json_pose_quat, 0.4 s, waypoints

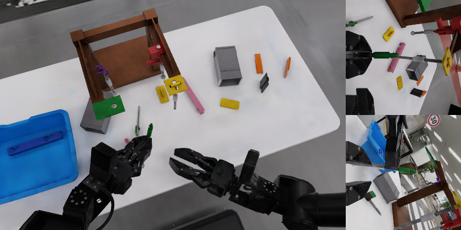R 346 -33 131, 70 71 -12, 61 -67 -42, 28. L 406 34 163, 52 -66 -54, -75 -66 7, 8. Camera 227 17 817, 33 -11 -94, -32 -95 0
{"right": {"position": [0.346, -0.033, 0.131], "rotation": [0.383, -0.737, -0.131, -0.541], "gripper": 0.028}, "left": {"position": [0.406, 0.034, 0.163], "rotation": [0.226, 0.805, -0.348, 0.423], "gripper": 0.008}}

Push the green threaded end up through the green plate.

{"right": {"rotation": [0.383, -0.737, -0.132, -0.541], "gripper": 0.029}, "left": {"position": [0.399, 0.012, 0.158], "rotation": [0.238, 0.803, -0.318, 0.444], "gripper": 0.000}}
